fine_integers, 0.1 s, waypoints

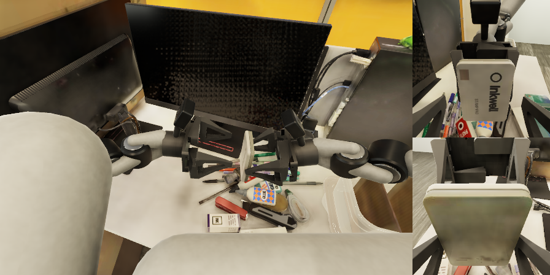R 346 -38 176, 7 96 -26, 100 -7 -1, 69. L 351 14 203, -7 -100 -5, -100 7 1, 80. Base. Camera 61 60 538, 69 0 -72, 0 -100 0
34568,-3798,17572,-14634,-13479,-11075,6886,35148,1433,20298,11965,-12752,11316,7996,0,0,0

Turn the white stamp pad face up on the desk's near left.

34527,-3801,17496,-14641,-13461,-10973,6293,35000,64,20305,12068,-12839,11338,8081,-1,0,-4
